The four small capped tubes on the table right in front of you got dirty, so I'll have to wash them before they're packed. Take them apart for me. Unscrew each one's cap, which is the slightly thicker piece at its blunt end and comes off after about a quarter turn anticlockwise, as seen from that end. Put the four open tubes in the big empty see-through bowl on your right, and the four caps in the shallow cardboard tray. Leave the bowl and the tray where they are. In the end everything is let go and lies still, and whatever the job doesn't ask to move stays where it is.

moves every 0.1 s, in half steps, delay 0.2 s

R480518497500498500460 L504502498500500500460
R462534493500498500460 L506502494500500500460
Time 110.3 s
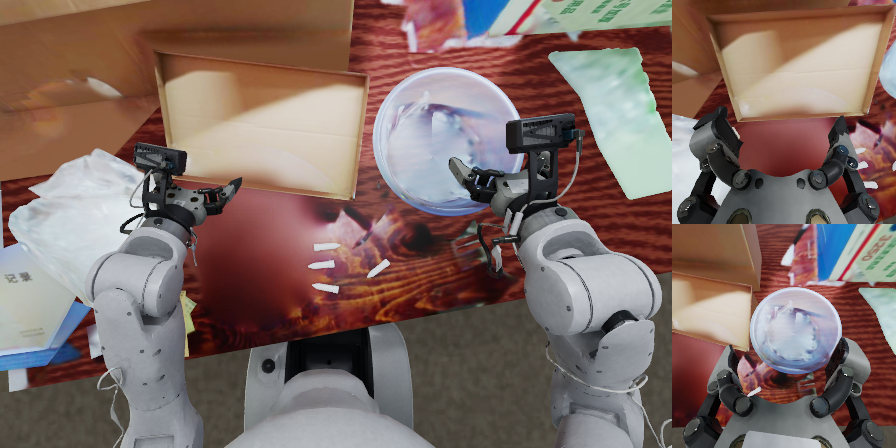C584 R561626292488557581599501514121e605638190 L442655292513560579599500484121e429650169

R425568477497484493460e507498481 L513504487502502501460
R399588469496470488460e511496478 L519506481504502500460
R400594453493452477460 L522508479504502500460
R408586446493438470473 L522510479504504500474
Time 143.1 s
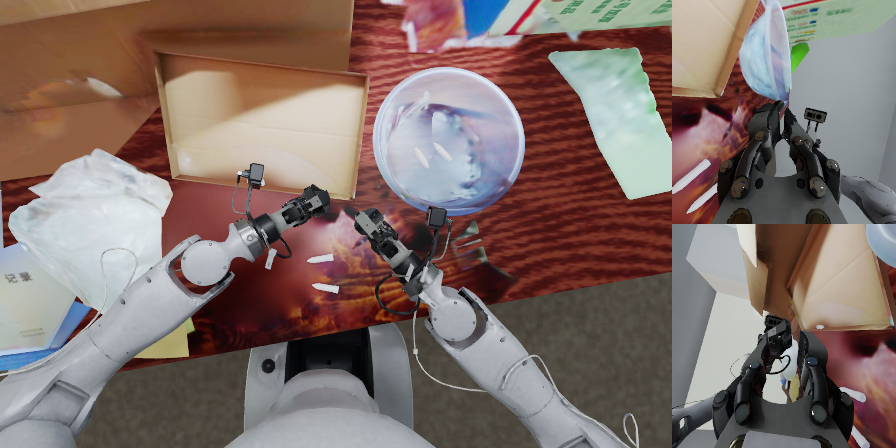C584 R512659272434500575521596519038e604640166 L498662282582518554521402501000e392630193

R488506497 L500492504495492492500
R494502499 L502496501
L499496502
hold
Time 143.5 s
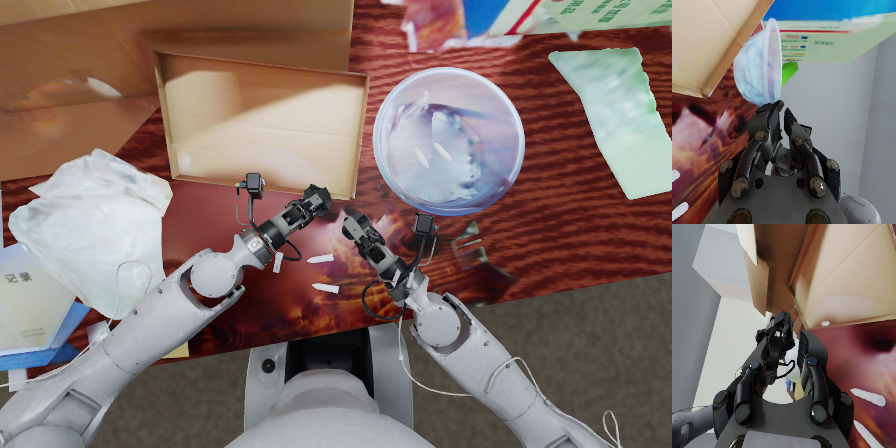C584 R507660270435499576518597517038e600643164 L498661283577513563510401508000e395634189

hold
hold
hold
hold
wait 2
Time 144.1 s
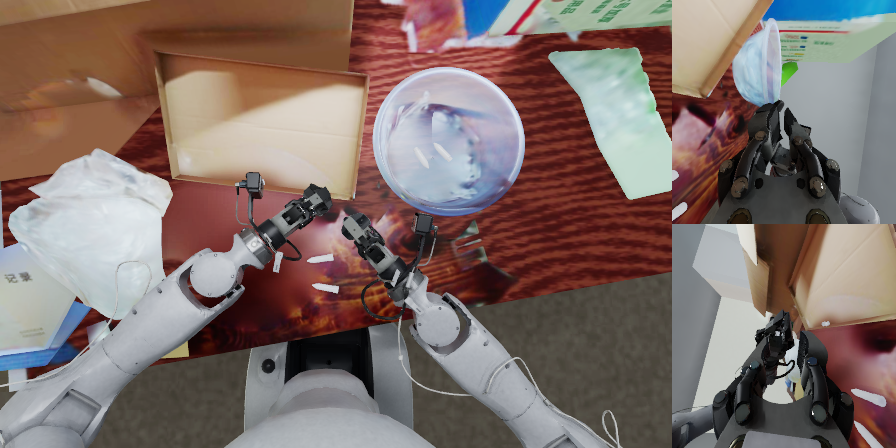C584 R507660270435499576518597517038e600643165 L498661283577513563510401508000e394633189

R485518493 L493496500500500500538
R471536487501498498500 L487490499500500500538
R450562474502482482500 L472480497502500501529
R440578468505468465500 L463474496502500501509
R450572470509454454500 L456472495
R461560472512446446500 L458470493502500501500
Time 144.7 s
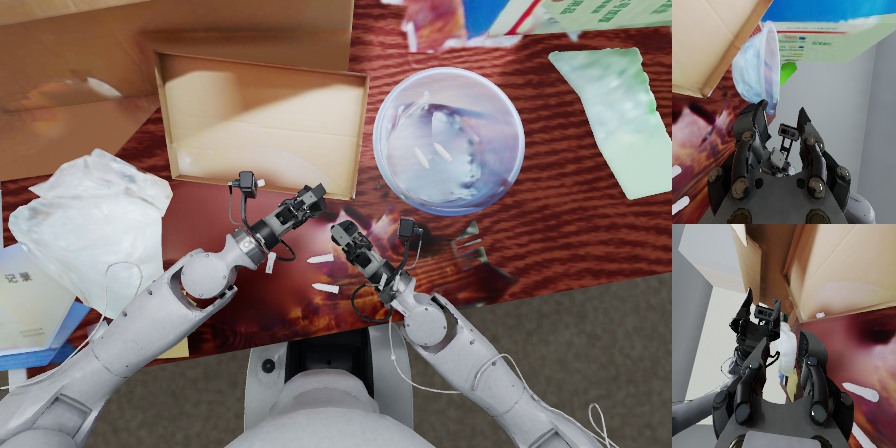C584 R500670266429504570525595520038e598645167 L495658283577513563510401508036e391631188

R476548481516444444500 L458470493505498503500
R480540483517442445500 L458470493507498504500
R485536486518442443500 L457472490509498505500
R488530488520442444500 L455474489509498508500
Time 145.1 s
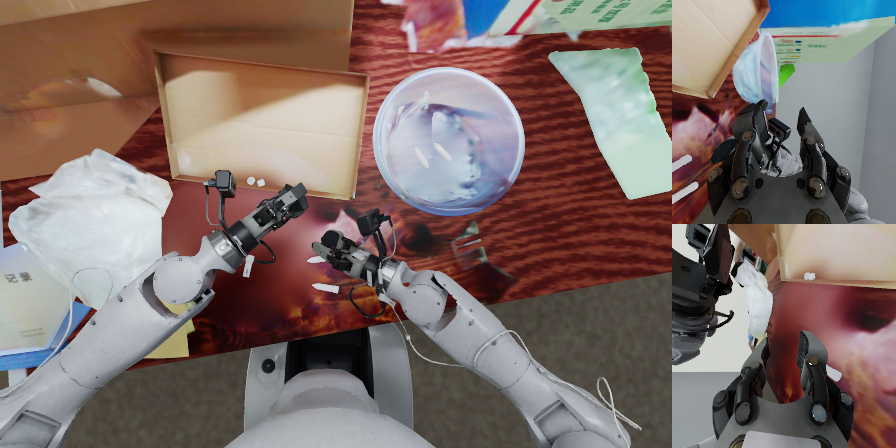C584 R491683258413530540546578542038e600643180 L486651282576512563511401506037e385625185

R490526489521442447500e478488585 L458476488513496510500
R490522489521440447500e463490588 L458476488514496511500e475466475
R489516491521440447500 L462480486516496512500e478468475
R488512493523440446500 L463480487519496514500
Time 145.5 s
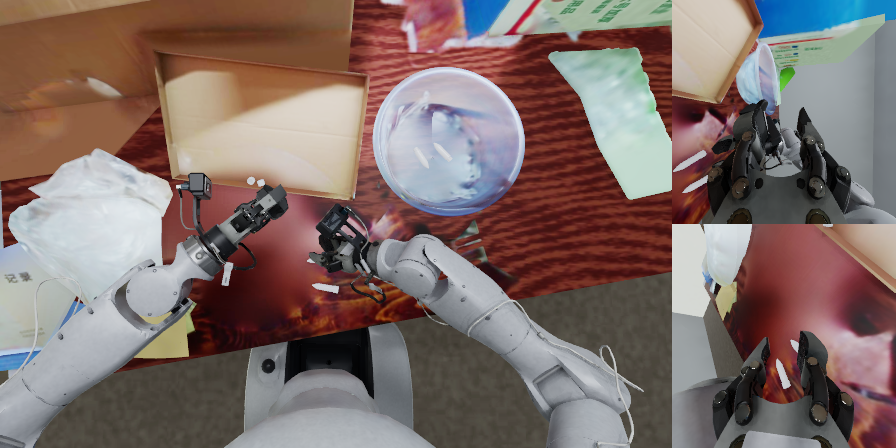C584 R490692254422562509549551571038e598640198 L478646280574512566517401498037e378617182

R491512492523440446500 L467484485520496517500
R492510490523440446500 L470488484520496517500
R493510493523442446500 L473490483520496517500
R493508493523442446500 L475492483522496518500
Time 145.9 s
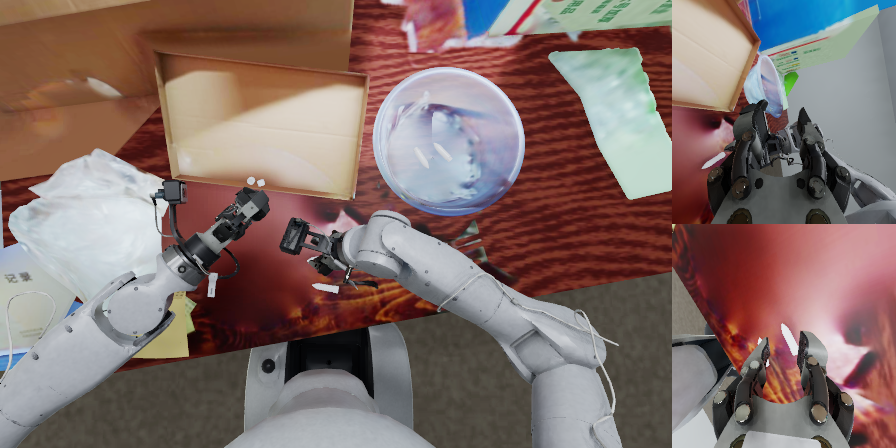C584 R490696251453588493528522594038e587636215 L470642277571510570528405485037e374610178

R494508491519448453500 L482494484520496517500
R494508491517456461500e431450559 L485498486515498514500
R498508492511472474500e456450548 L489500491509498508500
R504506500510482483500 L494500494507498504500
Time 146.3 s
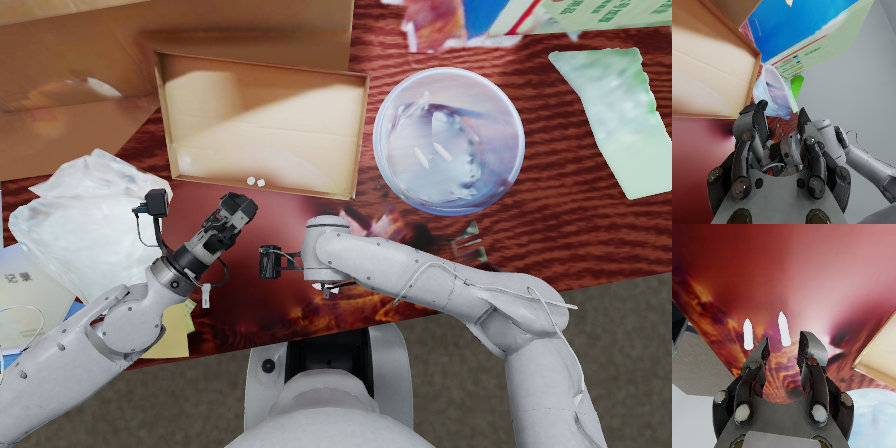C584 R490699249490599495495504600038e572631227 L466640274568508573540412473037e372604176

R504504500505492491500 L499500495
Re496490507
Re501492505
hold
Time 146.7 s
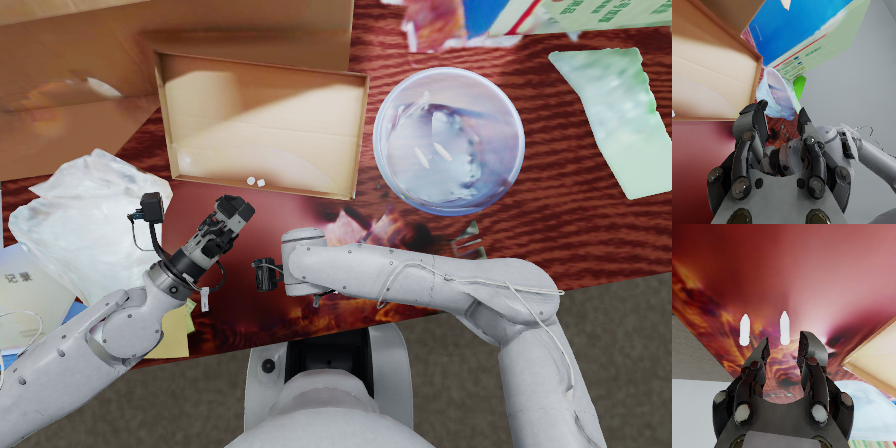C584 R490700248501600500484500599038e566626233 L465640273567507574543415469037e371602176

hold
hold
R502522501
R502544501
R504550498
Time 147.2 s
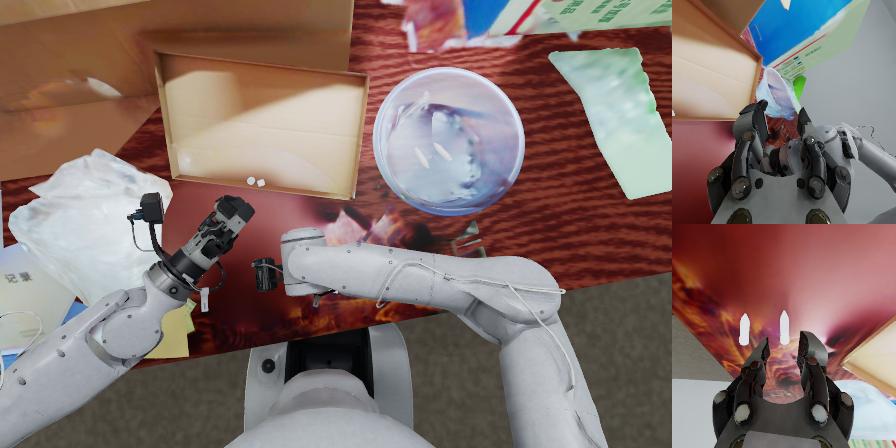C584 R490701248501600500484500599038e566625233 L465640273567507574542415469037e371602176

R502546497e489488510
R499532497e491478515
R506516506
R501506503
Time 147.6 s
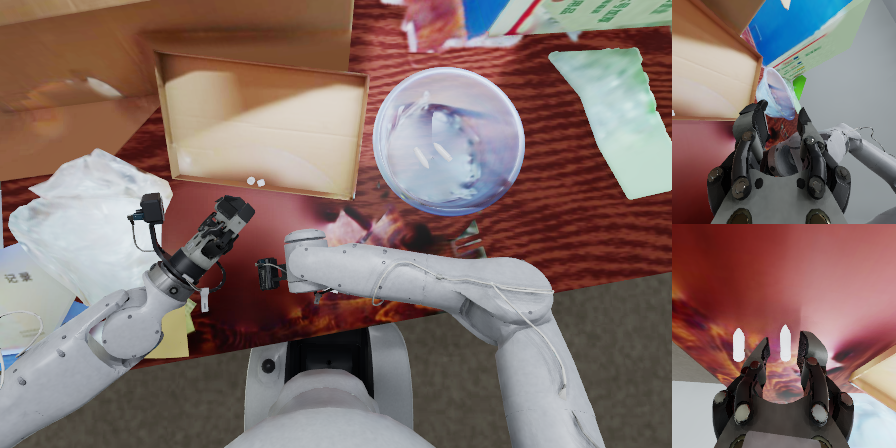C584 R490710248500600500484501599038e564625233 L465640273567507574542415469037e371602176

hold
hold
hold
hold
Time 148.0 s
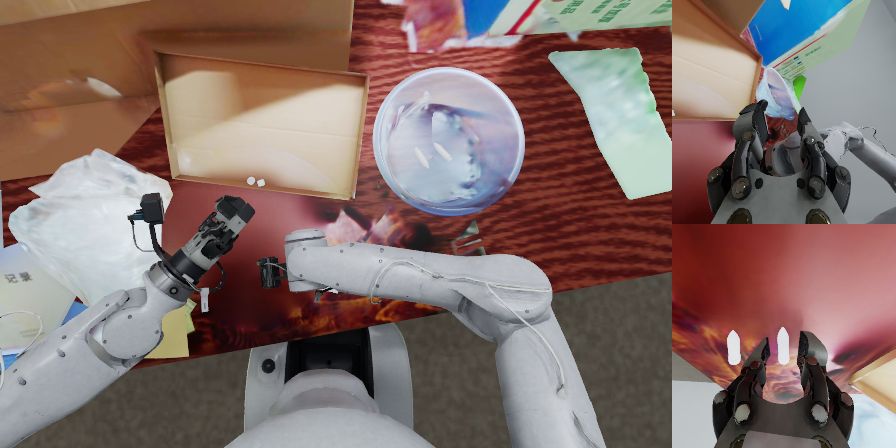C584 R491711249501600500484500599038e564624234 L465640273567507574542415469037e371602176

R500500500500502500462
R500500500500502500462
R501500498500500500474
R501500498500500500488
R500500500499500502488
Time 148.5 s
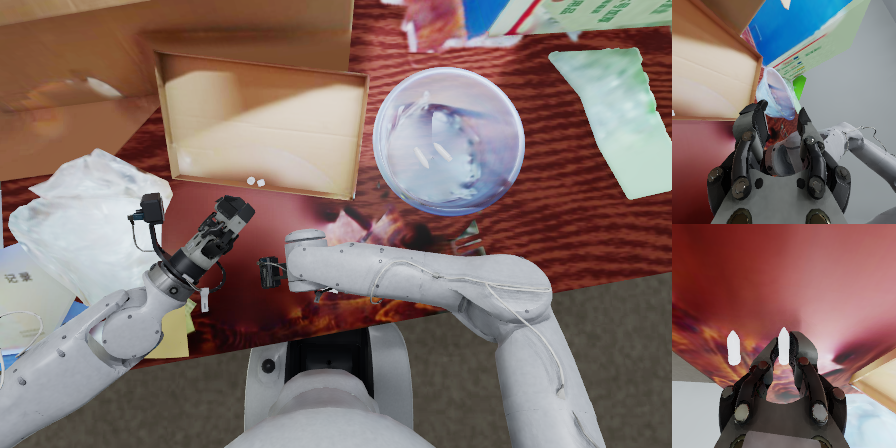C584 R491711249501600500485500599013e564624234 L465640273567507574542415469037e371602176

R500500500500500500488
R503478507 L495500497506500506500
R504456516 L491500492512498512500
R504426535496516518490 L489502484522496521500
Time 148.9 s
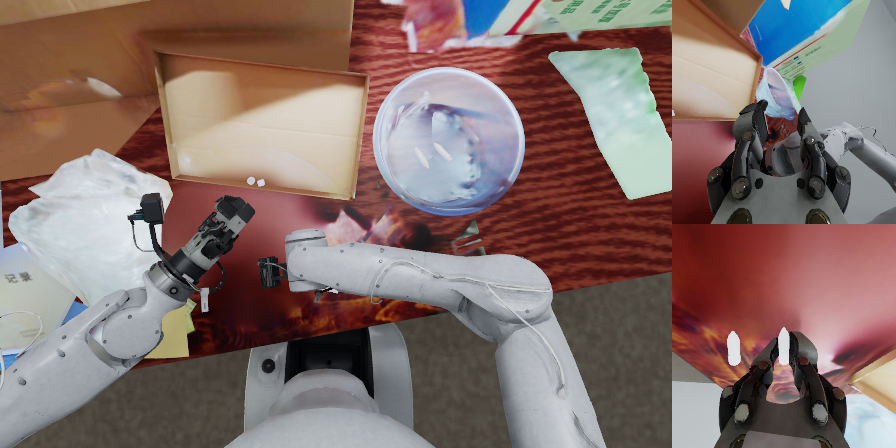C584 R491711248501600500484500599013e565623234 L465640273567507574543415469037e371602176

R509408547493530535490e586456513 L487506476532494529500
R517416553490546548490e615468493 L491514473532494531500
R519430549487552555490 L496518472532496531500
R521442539482554557490 L504522474533496530500
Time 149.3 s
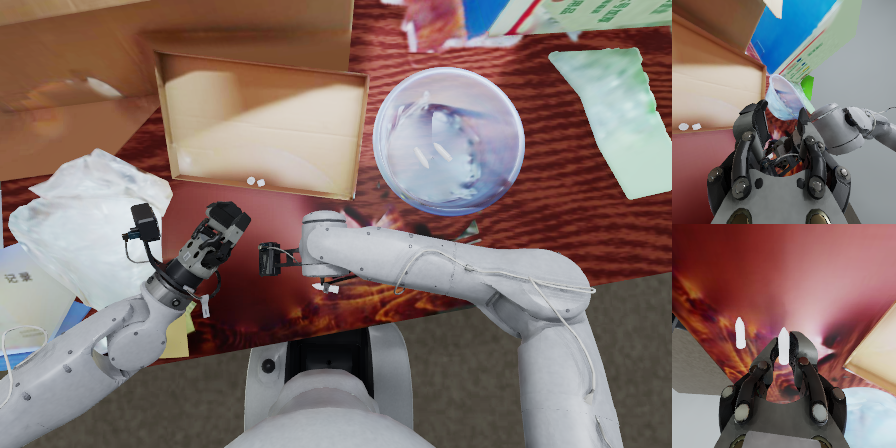C584 R490697254484599496498504600013e575619235 L462640269564503577557431455037e371600175

R524446533477554556490 L507526476532494531500
R521448534476556555490 L513530480532496531500
R523452535474556554490 L519530481532498529500
R521454531471554555490 L523534486531496530500
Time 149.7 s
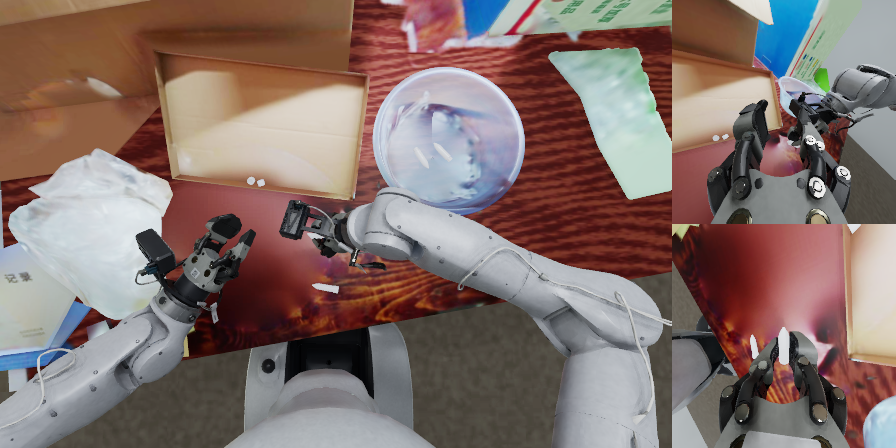C584 R492684262444583497530523593013e595620226 L464643264561498579572460443037e372604173

R521456531471556555490 L529534487532498531500
R520460529470556552490e537532424 L533534492532500529500
R518462525469556551490e527534425 L534534498532500529500
R516466524467558550490 L540534503531500530500
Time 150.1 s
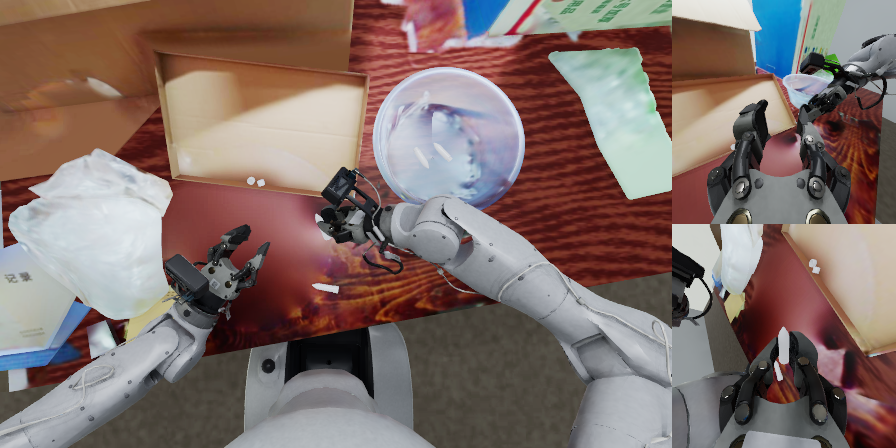C584 R494673269417554512546556569013e606624212 L469650260562493578578492438037e376612171

R514470520467558550490 L544534505529500529500
R512474514468556548490 L553532513526502523500e542558507
R509478512466556547490 L557532521524502519500e549560511
R506482509471550541490 L551522529514500511500
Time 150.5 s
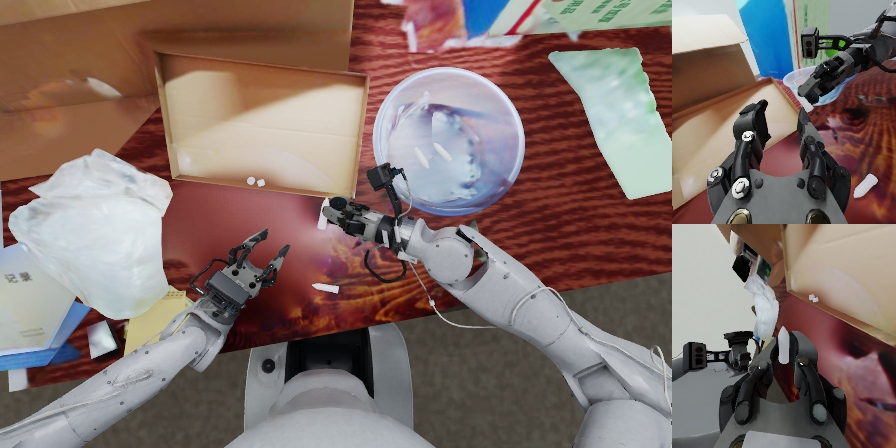C584 R496665275412527540541585534013e609630199 L478657260565490576576522438037e382622172

R501484505476542535490 L545516530506500506500
R498488503484528523490 L532508524
R496492500489516514490e481524474 L520504517
R497492501496508507490e487514483 L508500510
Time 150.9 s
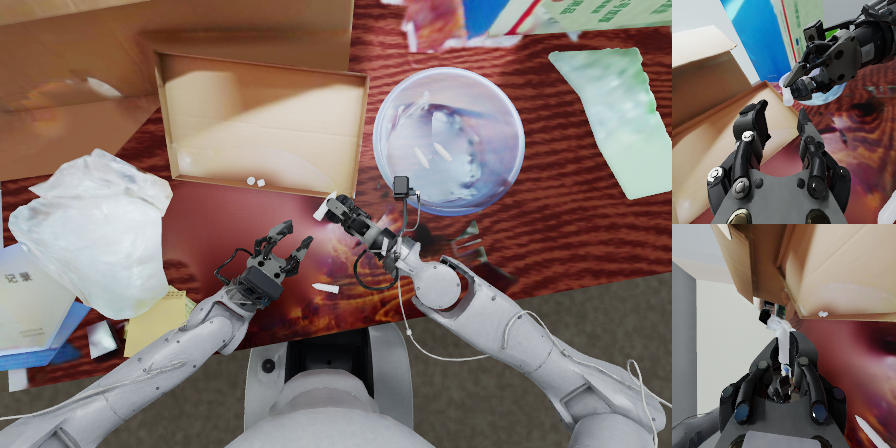C584 R498661278425515564524597505013e607636190 L487662264566488574573533440037e390631175

R500496500 L503500507
L500500504
R501496503
hold
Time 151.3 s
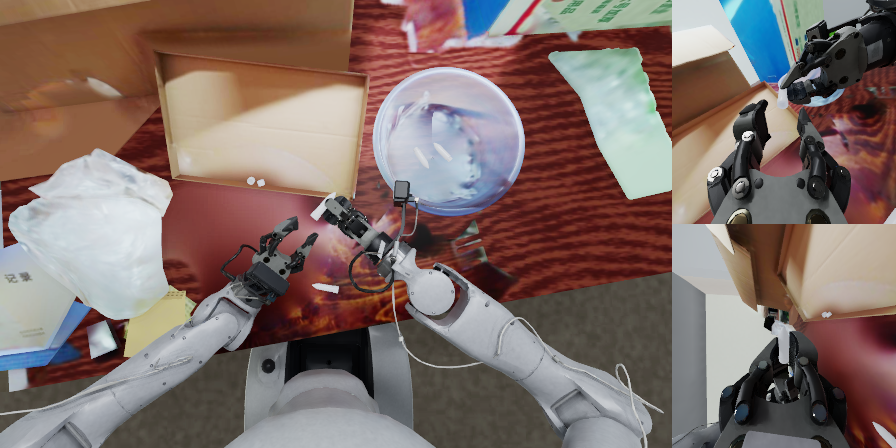C584 R498661278428514568519598501013e605639187 L489662265566488574573533440037e392633176

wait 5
L511498513497496501500
L522498525496494502500
L525494525
L520494521
L511500513
L504500505
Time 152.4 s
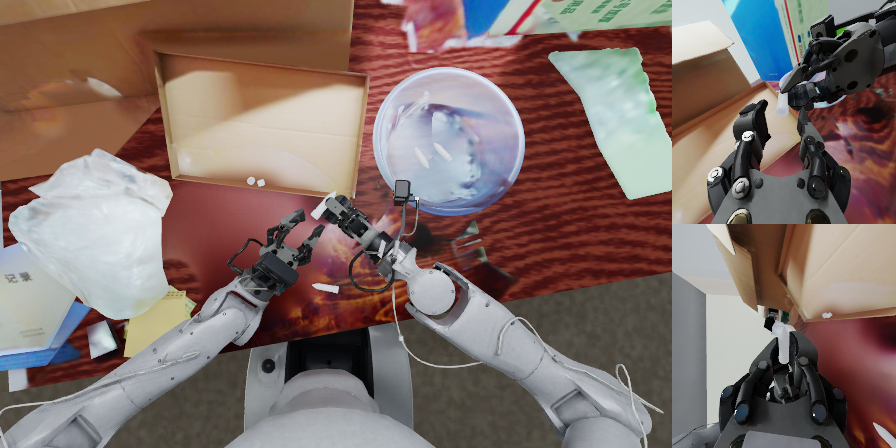C584 R498660278428514568519598501013e605639187 L493662270564490576574533441037e394635178

hold
hold
hold
L501500498500500500463
L501500498500500500463
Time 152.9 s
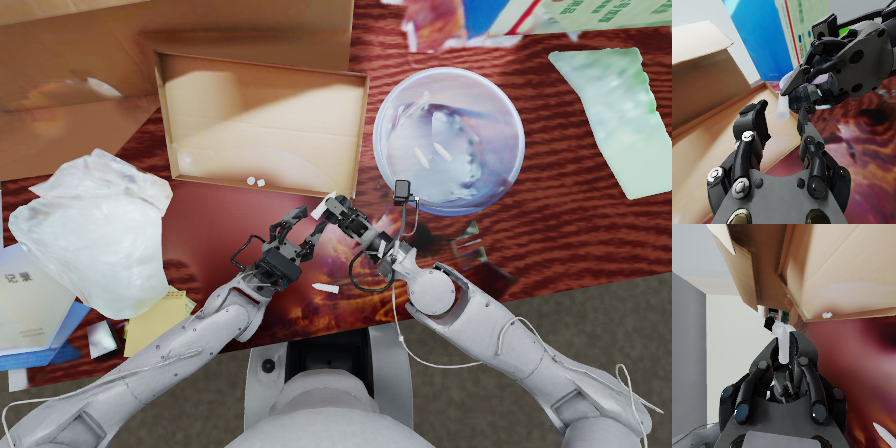C584 R498660278428514568519598501013e605639187 L494662271564490576574533442037e395636179

L500500500500500500476
L501500498500500500485
L501500498500500500485
L501500498500500500485
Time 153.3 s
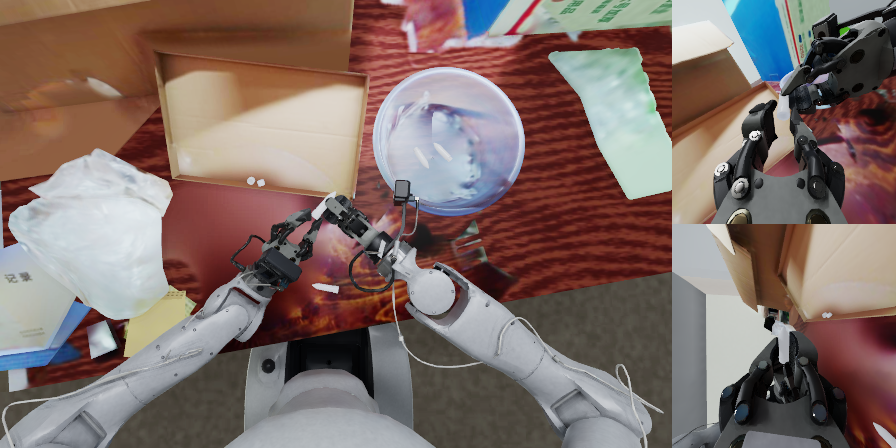C584 R498660278428514568519598501013e605639187 L493662271564490576574533442016e395636179

L501500498480504476490
L501500498460506454490
L501500498443508432490
L499500497434510420490
L498500499431510418490
L497502498431510418490
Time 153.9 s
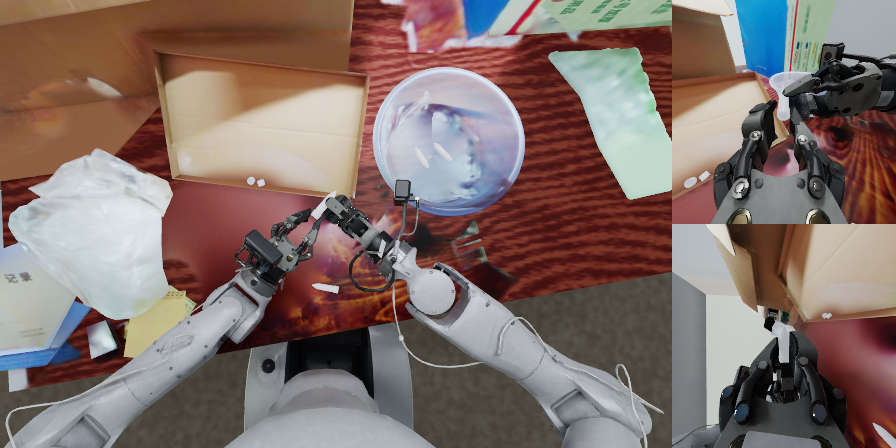C584 R498660279428514568520598501013e605639187 L494662271565490576574484435016e397637176

L497502498431510418490e520512468
L498504496431510418490e519512469
L496504495435510425490
L498504496442510434490
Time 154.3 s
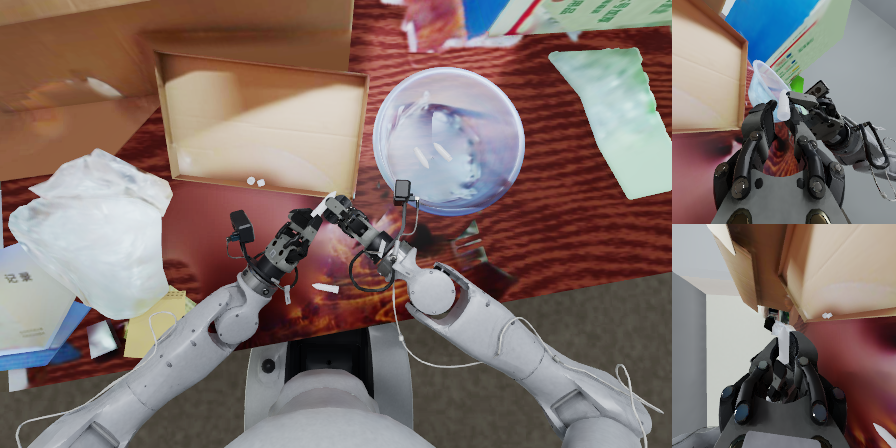C584 R498660279428514568519598501013e605639187 L493661271565489575537418456016e400639172

L498504496458506453490
L496504495474504470490
L489504487488502486490
L480506479e492492474
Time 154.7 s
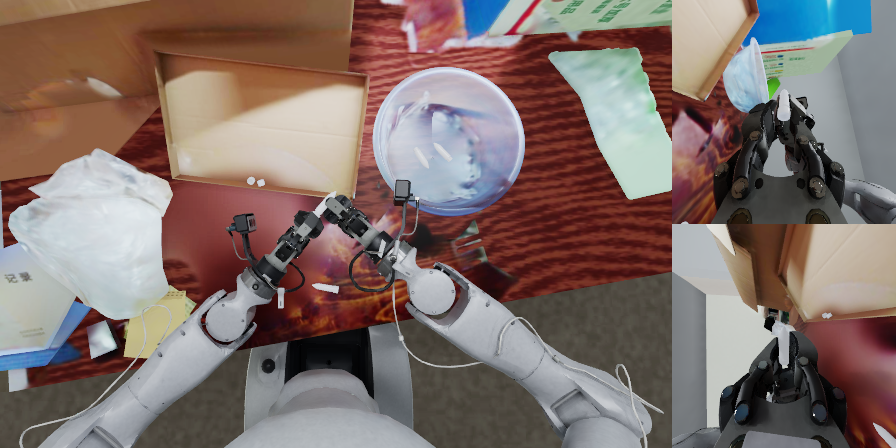C584 R498660279428514568519598501013e605639187 L492662271565489575496401489016e400639170

L478508475e489490472
L477506477
L487502487
L492500498
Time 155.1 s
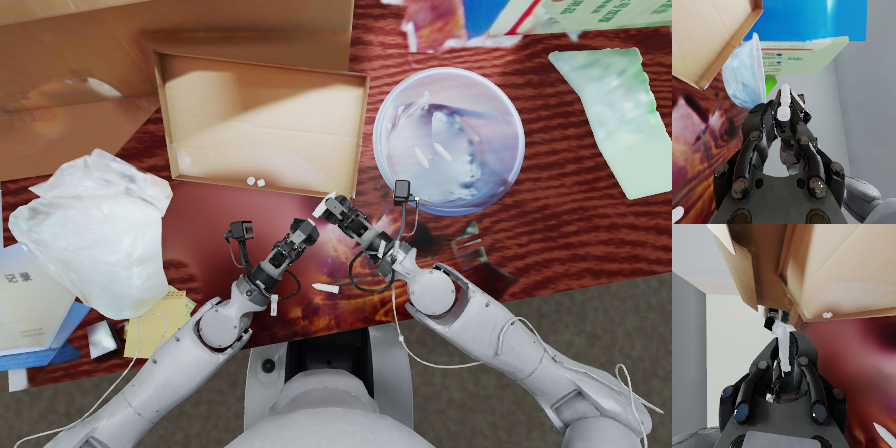C584 R498660278428514568519598501013e605639187 L489663267565489575491401492016e399638166

L496498502
L496500502
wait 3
R522498514 L488512512500500504490
R542496528499498497490 L478524521499502509490
R586500555500492484490 L469538540500510531490
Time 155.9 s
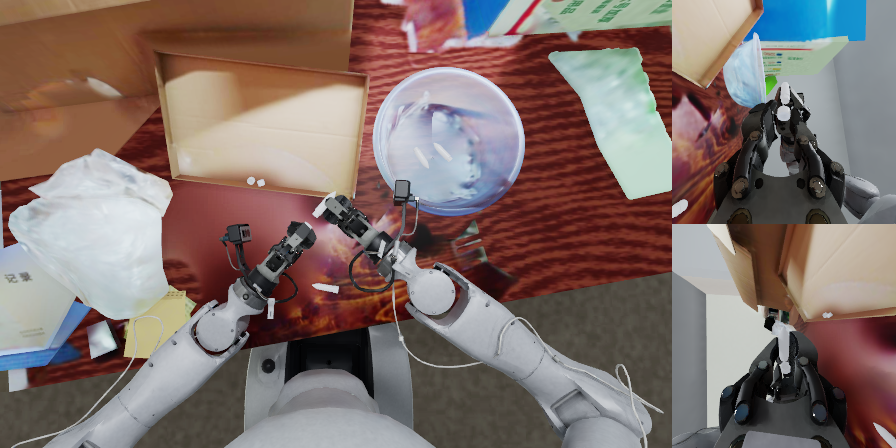C584 R498660279427514567519598501013e606638188 L488663266565489575492401493016e398637166

R613500571501486472490 L464546551499518548490
R632508583501480456490 L463542557502520555490
R629514576500474446490 L467540557502522555490
R627524573500474442490 L472542558501524557490
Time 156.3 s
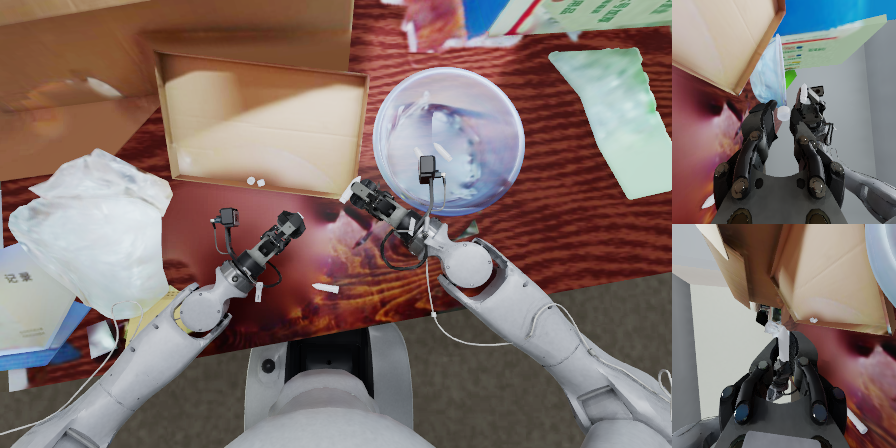C584 R513661287423524560531595501013e612630192 L483672273572507569516401494016e393634173

R621534567499474441490e501464557 L473542559501524557490
R611552556493474439490e486474562 L475542557503524556490e504492566
R604556552493474439490 L477542556503524556490e513494567
R592566542492474441490 L481542554502522555490
